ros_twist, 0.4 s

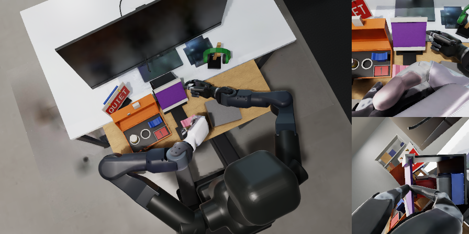R 536 -43 116, 31 94 15, 67 -11 -74, 0, tips 15 103 166, 16 123 180, 0 92 117, -19 97 120, -36 104 117. L 331 19 291, 59 0 -80, 1 -100 0, 82, tips -8 73 167, -6 168 175, 10 97 113, 24 100 112, 41 104 109. Camera 177 167 1456, 18 -8 -98, -44 -90 0

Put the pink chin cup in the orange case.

right_twist: {linear: {x: -0.004, y: -0.098, z: 0.005}, angular: {x: -0.04, y: -0.07, z: 0.01}}
right_gripper: {position: 0.000}
right_thumb: {thumb_x: 0.000, thumb_y: 0.000, thumb_z: 0.000}
right_index: {index_x: 0.000, index_y: 0.000, index_z: 0.000}
right_middle: {middle_x: 0.000, middle_y: 0.000, middle_z: 0.000}
right_ring: {ring_x: 0.000, ring_y: 0.000, ring_z: 0.000}
right_little: {little_x: 0.000, little_y: 0.000, little_z: 0.000}
left_twist: {linear: {x: 0.033, y: 0.003, z: -0.049}, angular: {x: 0.01, y: 0.01, z: 0.00}}
left_gripper: {position: 0.086}
left_thumb: {thumb_x: 0.000, thumb_y: 0.000, thumb_z: 0.000}
left_index: {index_x: 0.000, index_y: 0.000, index_z: 0.000}
left_middle: {middle_x: 0.000, middle_y: 0.000, middle_z: 0.000}
left_ring: {ring_x: 0.000, ring_y: 0.000, ring_z: 0.000}
left_little: {little_x: 0.000, little_y: 0.000, little_z: 0.000}
